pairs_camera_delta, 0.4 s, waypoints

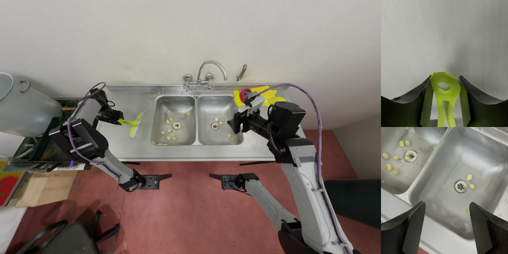R 209 -39 509, -44 -49 75, 86 -46 20, 63. L -480 -37 739, -28 33 90, 19 -90 39, 35. Camera 883, 0 -38 -93

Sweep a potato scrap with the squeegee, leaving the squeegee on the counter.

R: position x=+0 y=+0 z=+0 rotation rx=+0.1 ry=+0.0 rz=-0.1 grip=-1 | L: position x=-2 y=-5 z=-4 rotation rx=+0.7 ry=-0.8 rz=+0.2 grip=-35
